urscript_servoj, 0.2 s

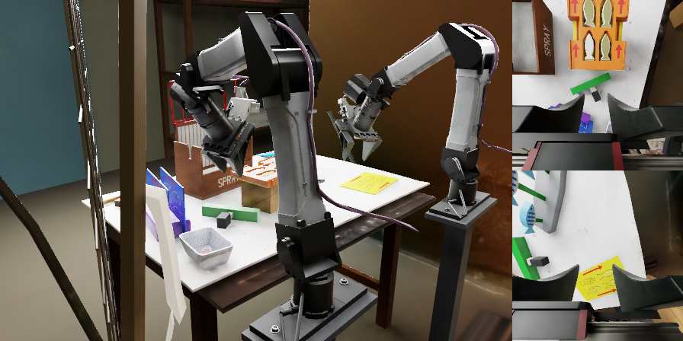R joints -5 90 55 -27 4 20, 341 -338 65, 48 -11 -87, -41 -91 -11, 70. L joints -10 103 85 -59 39 70, 350 163 135, 6 -65 -75, -100 -9 -1, 47. Camera -345 777 427, 68 -67 -31, -71 -71 -1
servoj([-0.0878, 1.5627, 0.9652, -0.4702, 0.0655, 0.3468]) # right
rq_move(51) # right
servoj([-0.1800, 1.7983, 1.4840, -1.0254, 0.6846, 1.2194]) # left
rq_move(117) # left

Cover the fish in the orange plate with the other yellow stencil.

servoj([-0.1424, 1.5918, 0.8750, -0.4040, 0.1776, 0.4039]) # right
rq_move(49) # right
servoj([-0.1843, 1.8134, 1.5007, -1.0379, 0.7063, 1.2290]) # left
rq_move(119) # left
